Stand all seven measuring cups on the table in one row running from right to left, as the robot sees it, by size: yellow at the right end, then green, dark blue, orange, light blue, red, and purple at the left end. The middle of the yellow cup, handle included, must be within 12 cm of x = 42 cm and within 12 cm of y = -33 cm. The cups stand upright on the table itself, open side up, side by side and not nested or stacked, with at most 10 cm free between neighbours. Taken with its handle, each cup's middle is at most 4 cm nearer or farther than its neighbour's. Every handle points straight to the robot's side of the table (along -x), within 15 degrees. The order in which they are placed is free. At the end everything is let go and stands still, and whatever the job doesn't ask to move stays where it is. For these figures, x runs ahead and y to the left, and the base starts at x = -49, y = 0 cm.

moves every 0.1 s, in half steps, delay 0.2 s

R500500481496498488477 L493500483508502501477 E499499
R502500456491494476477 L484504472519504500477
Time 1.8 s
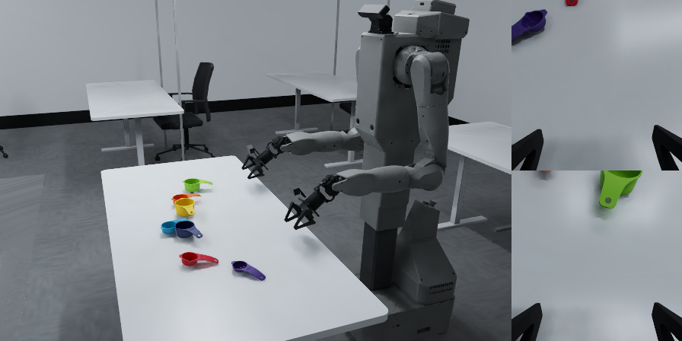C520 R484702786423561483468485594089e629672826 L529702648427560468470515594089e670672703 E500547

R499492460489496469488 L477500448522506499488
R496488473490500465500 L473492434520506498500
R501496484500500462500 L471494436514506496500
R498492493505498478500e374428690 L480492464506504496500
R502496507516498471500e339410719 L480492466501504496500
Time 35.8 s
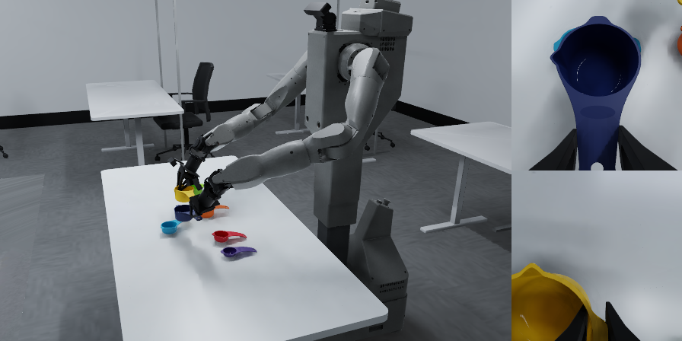C520 R414696720450584476456499590015e504643820 L439693651453577543569502572033e569621639 E500547

L496492499
L498492499
L498494499
L499496497
hold
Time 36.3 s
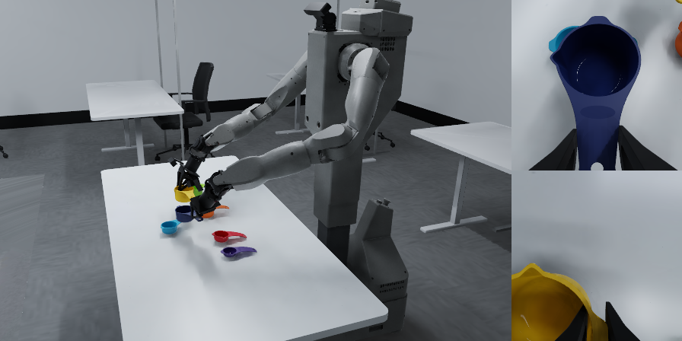C520 R414696720450583476456499590015e504642821 L440694651453577544569501572033e570622639 E500547

L499496502
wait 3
R499486516501488498490 L505498525500492500490
R494478536501476498490 L508498551500484500490
R482480561504474501490 L516500579502482501490
R467478573503476505490e455440586 L522508581503480499490
R473484563503478503490e454436575 L523510571503482497490
R477484558504476501490 L520510572503482499490
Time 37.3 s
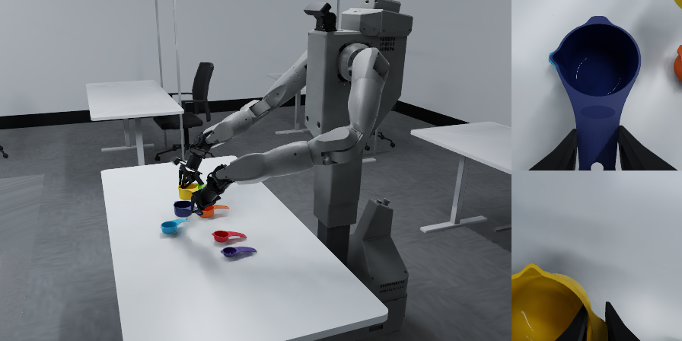C520 R415696726457584467440501580015e500637831 L440692662446576536558503581033e575626640 E500547

R470478558501474503490 L514502572502478501490
R475478549501476503490 L513502570502482501490
R481484553503476503490 L517502583504484499490
R481488559503474503490e470434551 L517504582503478499490
R481488553501478503490e473436544 L517508577503480499490
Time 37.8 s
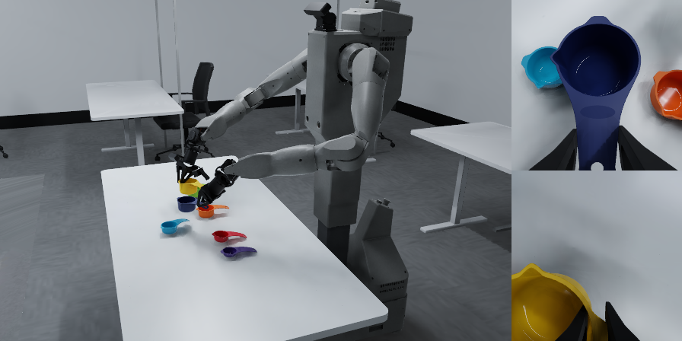C520 R413695736466585460425501566014e493626844 L442692675441576527544503590033e580634644 E500547

R471478556501476503490 L517508583504482499490
R467472556501472504490 L515504583504478499490
R471480549501478504490 L514502572504482499490
R475486555503478503490 L517506582504482499490
R483490558502472501490 L516504579503476499490e505540561
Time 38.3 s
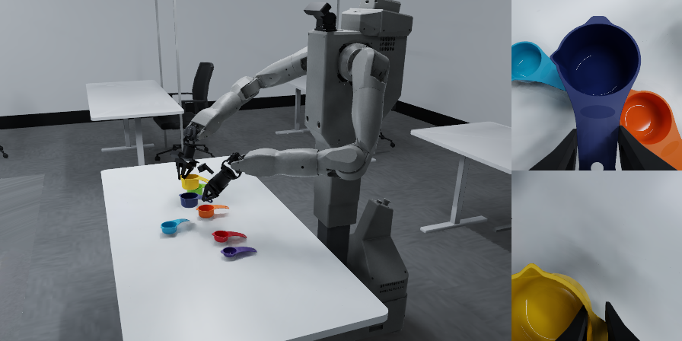C520 R411694749478585453410501544014e488614854 L445693693436575513523502597033e584646657 E500547

R484490547501478503490 L512502567503482499490e501524542
R475484551501480504490 L514504578504484499490
R480484554501470503490 L507494568501474503490
R482488547504478501490 L505492561504480501490e498524552
R477488551503480503490 L517508588507484498490e495520553
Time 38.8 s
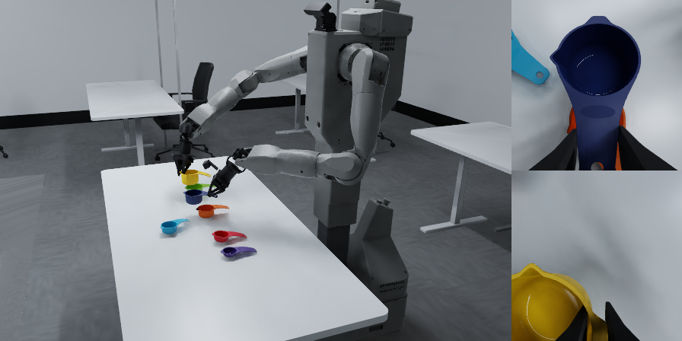C520 R410695760491586449402501519014e486608859 L446693704434575496500505600033e585655671 E500547

R482488555501470503490e501494509 L514502578503476499490
R484490543501478503490e504502506 L499488535499478504490
R483498551501480503490 L505504567506484502490
R496508562503468499490 L510512573504478501490
R491508566504466499490 L514528568503474499490
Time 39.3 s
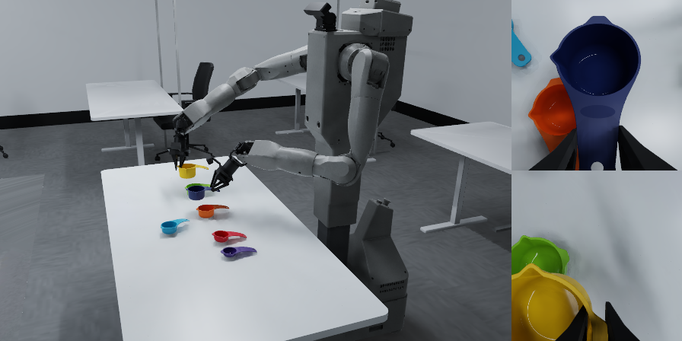C520 R406692771500586449400499498014e486605860 L449694722435575489485501599033e585663689 E500547

R475500563503470503490 L513540576504478499490
R479514539501478504490e501520477 L509542556503484499490e516516598
R487532519501486503490e506534470 L506538532501490498490e519512584
R506550508501490498490 L510536522503494499490
R522558505502492494490 L507530523
